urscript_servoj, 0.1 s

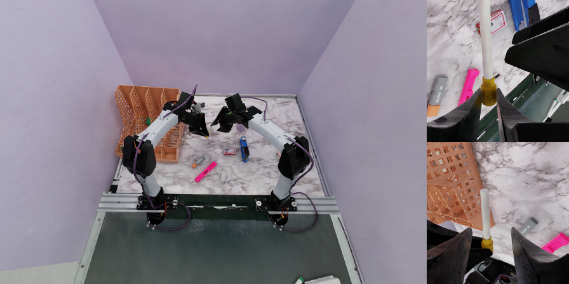R joints 35 103 91 -38 -9 63, 354 12 186, 43 49 -76, -27 -73 -62, 43. L joints -23 99 86 -49 35 -19, 316 62 173, 13 -68 -72, -25 -73 64, 15. Camera -180 34 939, 50 -1 -86, 1 -100 2
servoj([0.6109, 1.7896, 1.5906, -0.6702, -0.1547, 1.0994]) # right
rq_move(129) # right
servoj([-0.3978, 1.7362, 1.5026, -0.8494, 0.6151, -0.3366]) # left
rq_move(210) # left

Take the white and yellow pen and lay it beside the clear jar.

servoj([0.6174, 1.8268, 1.6056, -0.6267, -0.1498, 1.1061]) # right
rq_move(132) # right
rq_move(255) # left
